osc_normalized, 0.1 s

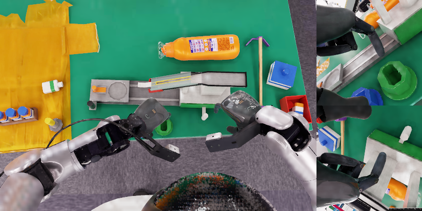R 314 -193 133, -1 17 -99, 84 54 9, 54, tips 25 112 133, 35 139 156, 23 95 76, -2 102 77, -25 106 74. L 310 5 60, 4 -2 -100, -73 68 -4, 64, tips 51 -105 133, 50 -147 151, 20 -97 66, 0 -104 68, -17 -108 66. Camera 145 9 985, 24 0 -97, -1 -100 0

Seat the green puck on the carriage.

[0.000, 0.000, 0.000, 0.000, 0.000, 0.000, -0.02, 0.000, 0.000, 0.000, 0.000, 0.000, 0.000, 0.000, 0.000, 0.000, 0.000, 0.000, 0.000, 0.000, 0.000, 0.000, 0.001, 0.008, -0.004, 0.000, 0.000, 0.000, -0.40, 0.000, 0.000, 0.000, 0.000, 0.000, 0.000, 0.000, 0.000, 0.000, 0.000, 0.000, 0.000, 0.000, 0.000, 0.000]
